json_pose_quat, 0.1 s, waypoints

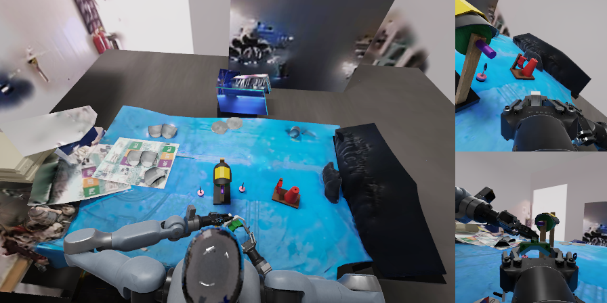R 291 -79 169, 82 57 1, 57 -82 2, 68. L 343 -46 188, 35 -86 -36, -71 -50 50, 20. Camera -56 -20 1242, 62 1 -79, 6 -100 3
{"right": {"position": [0.291, -0.079, 0.169], "rotation": [0.207, -0.668, -0.219, -0.681], "gripper": 0.068}, "left": {"position": [0.343, -0.046, 0.188], "rotation": [0.434, 0.786, -0.251, 0.362], "gripper": 0.020}}

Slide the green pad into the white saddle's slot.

{"right": {"position": [0.293, -0.077, 0.167], "rotation": [0.207, -0.668, -0.218, -0.680], "gripper": 0.056}, "left": {"position": [0.343, -0.047, 0.188], "rotation": [0.432, 0.786, -0.251, 0.363], "gripper": 0.007}}
